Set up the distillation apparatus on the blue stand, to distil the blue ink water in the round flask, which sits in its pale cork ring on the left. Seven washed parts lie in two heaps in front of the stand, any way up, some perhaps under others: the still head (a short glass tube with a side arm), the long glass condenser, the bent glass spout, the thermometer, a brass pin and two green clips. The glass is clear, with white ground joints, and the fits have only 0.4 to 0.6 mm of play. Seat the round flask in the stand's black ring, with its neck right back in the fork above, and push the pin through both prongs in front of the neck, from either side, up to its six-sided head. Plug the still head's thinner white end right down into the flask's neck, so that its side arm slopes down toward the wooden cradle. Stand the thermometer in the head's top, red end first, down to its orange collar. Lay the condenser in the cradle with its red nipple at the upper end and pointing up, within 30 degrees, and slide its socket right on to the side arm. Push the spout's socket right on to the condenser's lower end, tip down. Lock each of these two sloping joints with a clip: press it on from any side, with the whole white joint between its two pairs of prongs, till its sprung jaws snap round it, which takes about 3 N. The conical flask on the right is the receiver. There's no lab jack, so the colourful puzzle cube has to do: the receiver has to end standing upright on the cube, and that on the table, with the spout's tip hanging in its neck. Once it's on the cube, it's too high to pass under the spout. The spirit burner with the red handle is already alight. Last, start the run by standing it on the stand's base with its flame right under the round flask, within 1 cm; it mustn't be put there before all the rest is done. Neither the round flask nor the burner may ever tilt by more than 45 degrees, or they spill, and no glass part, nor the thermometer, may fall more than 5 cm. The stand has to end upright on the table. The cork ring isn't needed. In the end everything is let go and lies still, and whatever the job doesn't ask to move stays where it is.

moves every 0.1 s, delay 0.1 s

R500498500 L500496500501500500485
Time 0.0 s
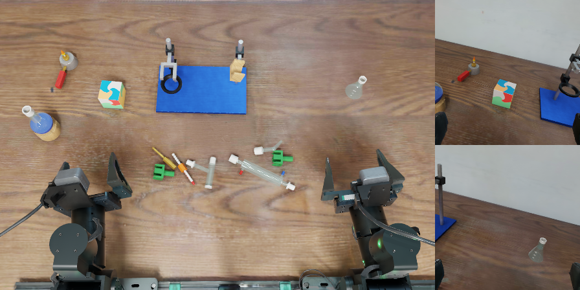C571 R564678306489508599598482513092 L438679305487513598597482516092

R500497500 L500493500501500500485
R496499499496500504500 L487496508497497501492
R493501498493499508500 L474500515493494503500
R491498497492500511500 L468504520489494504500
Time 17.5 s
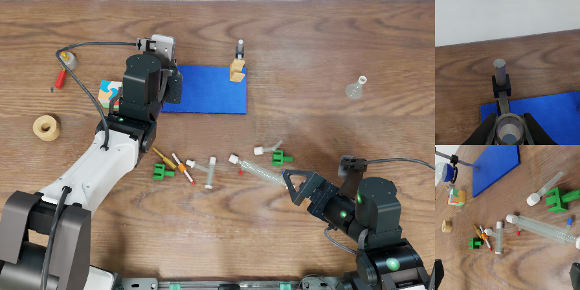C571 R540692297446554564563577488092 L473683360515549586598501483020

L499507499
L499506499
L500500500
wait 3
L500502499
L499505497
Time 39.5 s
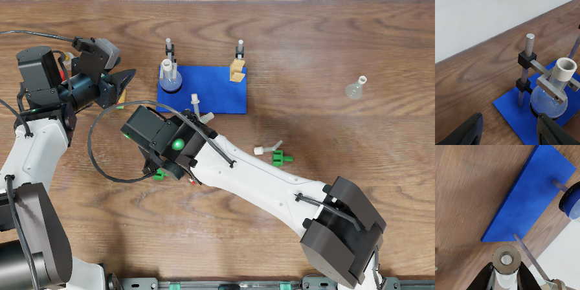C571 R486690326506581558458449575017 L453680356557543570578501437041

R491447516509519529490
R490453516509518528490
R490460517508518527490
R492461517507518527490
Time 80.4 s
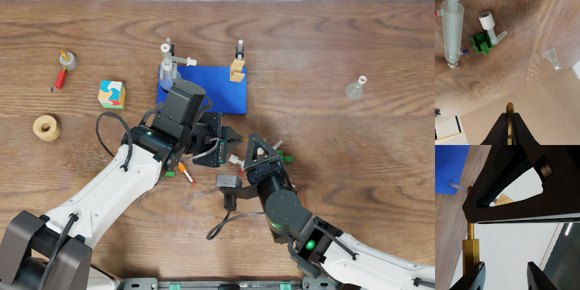C571 R518679315476518595469405511032 L512689319573565521508461592005

R503509503498502497500 L501498500
R504512503497502497500 L502497499
R505512503497502497500 L502497499
R500500500500500500500 L502497498
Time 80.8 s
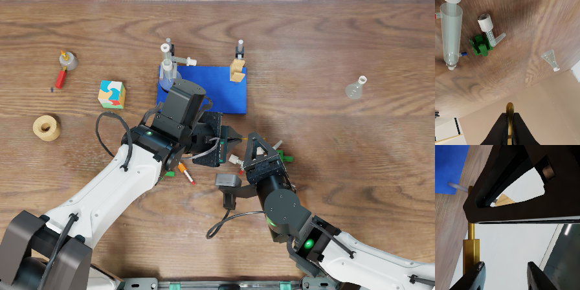C571 R518680316477518596469405510032 L511690319572565522508461592005

R500500500 L503497498
R500500500 L503497498
R500500499 L502498497
R499499499 L502498497
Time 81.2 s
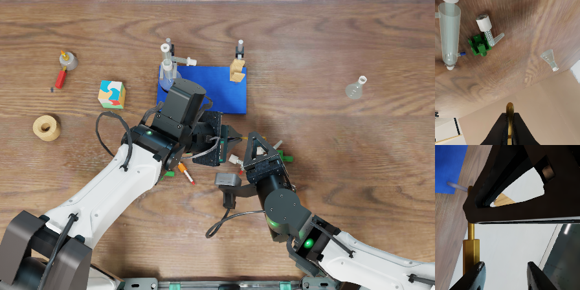C571 R518679316477518596469405510032 L511689320573565522508460591005

R499498499 L502499497
R499498499 L502500497
R498497499 L501500497
R497497498 L500501498
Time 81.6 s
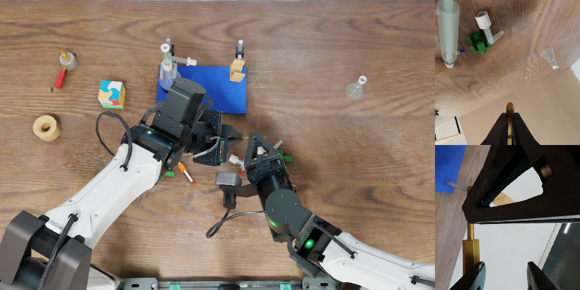C571 R518679316477517596470405510032 L512689320573564522508460591005

R497496498
R497495498 L500501498
R496495498
R496494498
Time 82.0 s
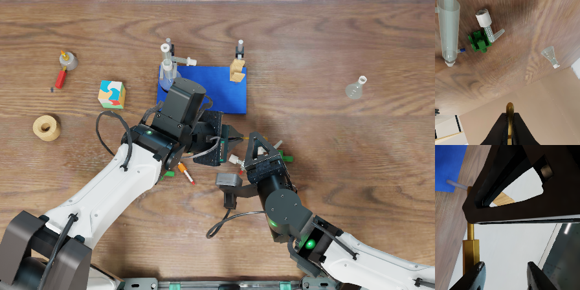C571 R518678315478518596469406510032 L512689319574564521508460591005

R496495498
R496496498 L499502500
R496496498 L499502500
R496496498 L499502500
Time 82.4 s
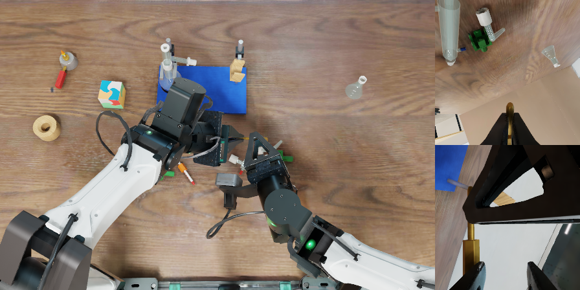C571 R518678315478518596468406511032 L512688319574564521508461592005

R496492497501499502500 L499502500
R496489496502499503500 L499502500
R498490492502499503500 L498502501
R500492489501499502500 L498503501
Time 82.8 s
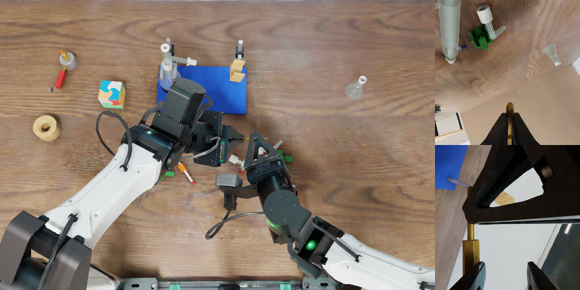C571 R518678315479518596468406511032 L513688319575563520509461592005

R502493485 L497504502
R504494482 L497506503499498503497
R506499482500501502500 L496507503499498503497
R508505483498502500500 L497507503499498503497
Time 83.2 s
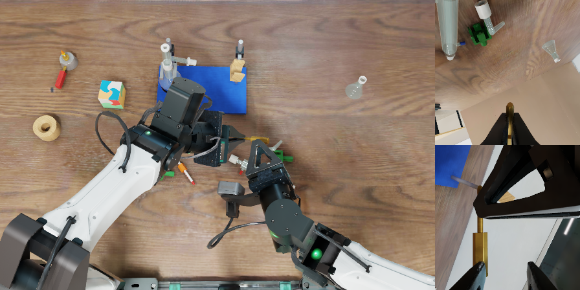C571 R520677310479520596465407512032 L513687318576562520509460591005

R509509491498503500500 L497507502499498503497
R508508497499503501500 L497507502499499503497
R506508500499502501500 L498506501
R505508501498502500500 L499504502
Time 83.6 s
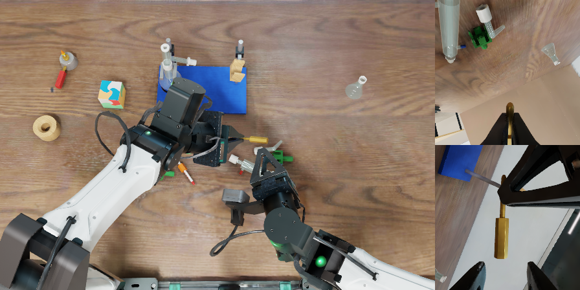C571 R522680308483523596462409515032 L512688319574564521508460591005

R503507500 L500503501
R501504503 L500503500
R498503505 L500503500
R496503507500498503500
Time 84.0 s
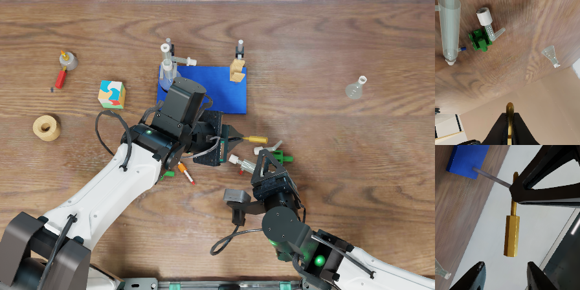C571 R523683308485525596460410517032 L512688319574564521508461592005

R495501507500497504500
R494500504500496503500
R493500501500496502500
R493498499500496502500
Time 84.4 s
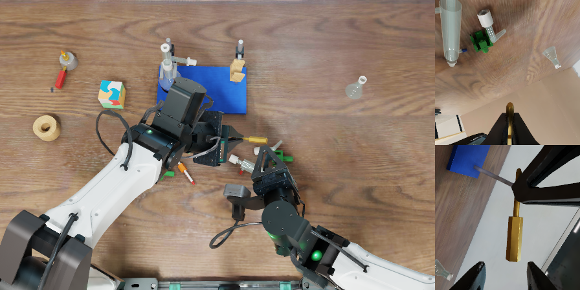C571 R524684310486525596461410518032 L512689319573565520509461592005

R495498499500496502500
R494497500501496503500
R495497500501497503500
R496498499500498502500
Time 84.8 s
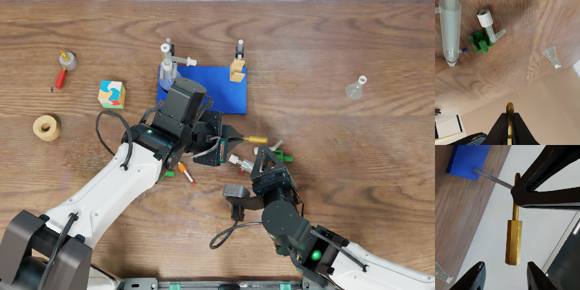C571 R523684310484525596462409517032 L512689319573565521509461592005

hold
hold
hold
hold
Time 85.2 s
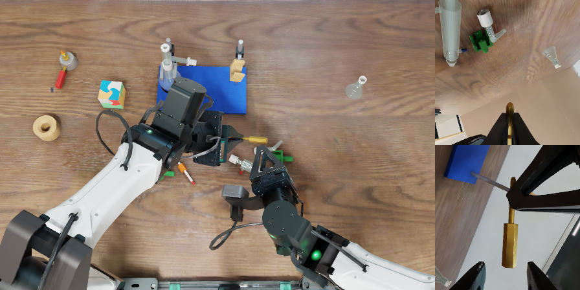C571 R522684310483525595463409517032 L512689319573565521509461592005

hold
R499499504501499501519
R498498507502499503519
R495494512503499504509
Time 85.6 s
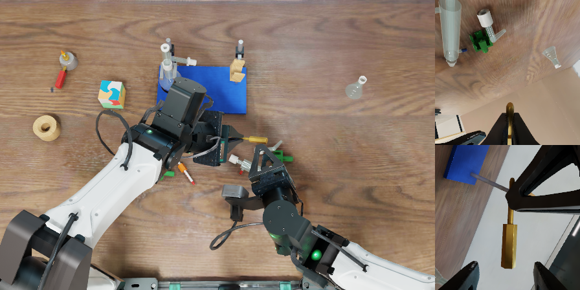C571 R522683311482524595464408516045 L512689319573565521509461592005

R492494515503499502500
R492495515
R492495515
R491494515
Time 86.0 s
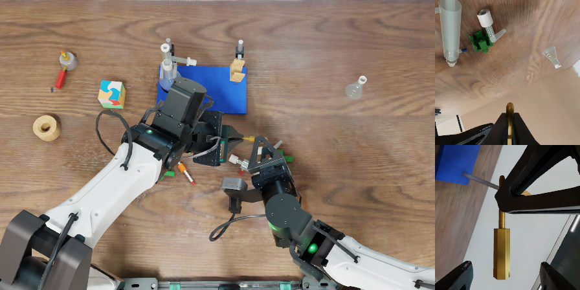C571 R522683315482522596466407515050 L512689319573565521509461592005

R492494515
R493494512
R495495507501499500500
R496496504501500499500
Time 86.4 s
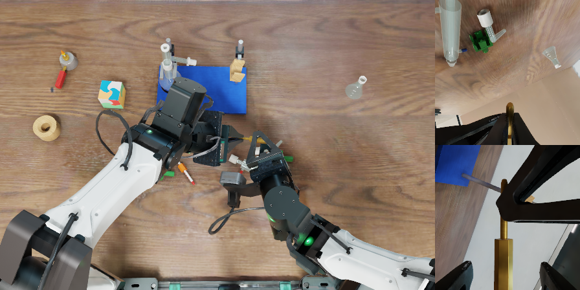C571 R521684317482522596466407515050 L512689319573565521509461592005

R497498503
R499500503500500499500
R499502502
R499501502
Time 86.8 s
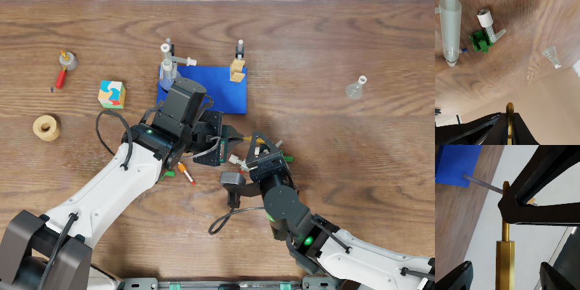C571 R521684317481522596466407515050 L512689319574565520509461592005

R500501502
hold
hold
hold
R500501502
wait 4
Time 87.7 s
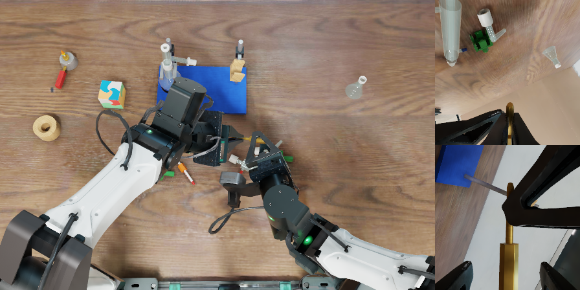C571 R521685317482523596465408515050 L512689319574565520509461592005

hold
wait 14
R500499500500500500460
R500499500500500500460
R500499500500500500472
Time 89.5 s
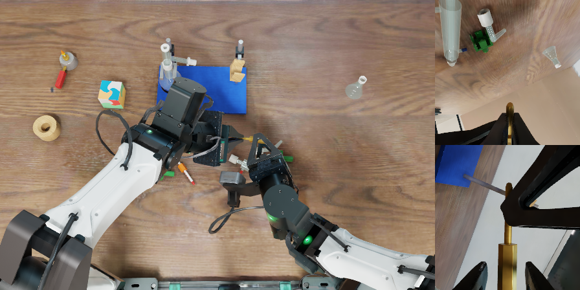C571 R521685317481523596465408515021 L512689319574565520509461592005

R500500500500500499488
R500500500500500499489
R500500500500500500489
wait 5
L500500500500499500518
L500500500500500500518
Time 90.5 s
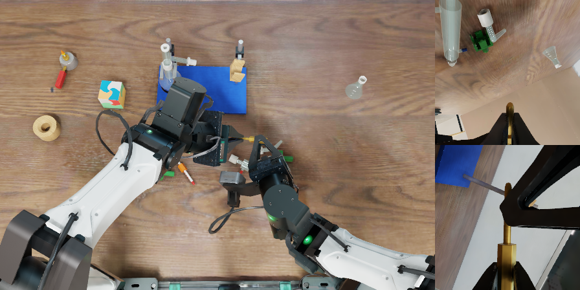C571 R521685317481523596465408515012 L512689319574565520509461592007

L500500500500500500513
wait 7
L500489503502499498500
L499478507504499496500
L494475505504499496500
